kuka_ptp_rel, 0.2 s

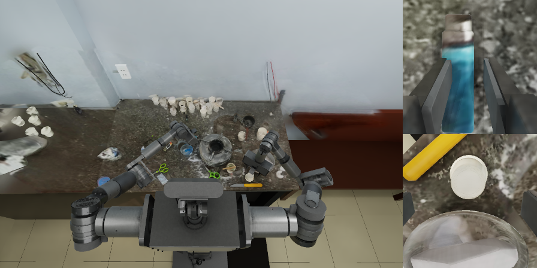R joints 146 -59 -127 -107 68 127 -88, 339 -318 122, -1 0 -100, 60 80 0, 68. L joints -128 -102 140 -62 -24 70 6, 623 36 31, 26 -35 -90, -82 -58 -1, 20. Camera -126 -24 1315, 52 1 -86, 0 -100 -1

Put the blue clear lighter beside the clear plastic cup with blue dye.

R: GRIP(68.4)
L: PTP_REL {A1 -0.73, A2 1.41, A3 3.20, A4 0.81, A5 -2.42, A6 -2.23, A7 -1.41}
L: GRIP(0.0)
